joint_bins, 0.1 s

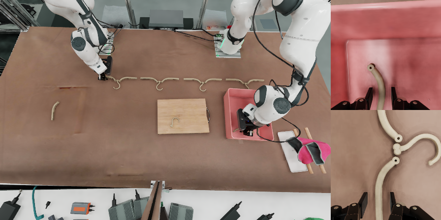R joints 10 1 11 -168 3 165 -70, 278 -408 19, -10 -1 -100, 100 -2 -10, 41. L joints 9 37 -9 -109 12 149 84, 653 522 20, 7 0 -100, -99 7 -7, 35. Camera 839 27 932, -32 0 -95, -1 100 0

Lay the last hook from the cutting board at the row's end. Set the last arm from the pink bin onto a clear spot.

129 124 129 130 128 122 129 119 128 128 128 128 128 128 128 103
